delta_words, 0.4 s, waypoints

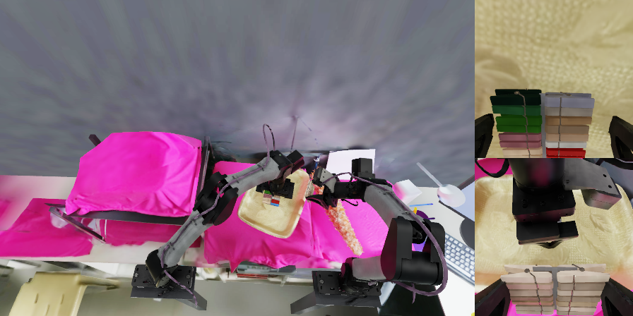R 255 831 421, -74 59 32, 38 -3 93, 64. L 132 930 460, 3 100 6, 97 -1 -25, 87. Camera 959, -1 83 56, 100 2 0

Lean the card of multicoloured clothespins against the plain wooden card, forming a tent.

R right 0 tipaway 0 close 10 L right 2 up 1 near 7 tipleft 1 open 1
